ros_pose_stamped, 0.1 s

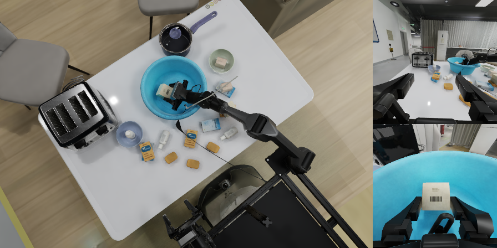R 634 -6 69, 71 46 -54, 53 -85 -2, 58. L 184 282 203, 100 -4 1, -4 -100 -1, 88. Camera 299 137 1258, 13 -10 -99, -61 -80 0
right_pose: {position: {x: 0.6340, y: -0.0061, z: 0.0691}, orientation: {x: -0.844, y: -0.236, z: -0.461, w: 0.141}}
right_gripper: {position: 0.0582}
left_pose: {position: {x: 0.1841, y: 0.2816, z: 0.2034}, orientation: {x: 0.703, y: -0.018, z: 0.711, w: 0.010}}
left_gripper: {position: 0.0878}

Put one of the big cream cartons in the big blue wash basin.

right_pose: {position: {x: 0.6435, y: -0.0083, z: 0.0815}, orientation: {x: -0.836, y: -0.211, z: -0.483, w: 0.153}}
right_gripper: {position: 0.0521}
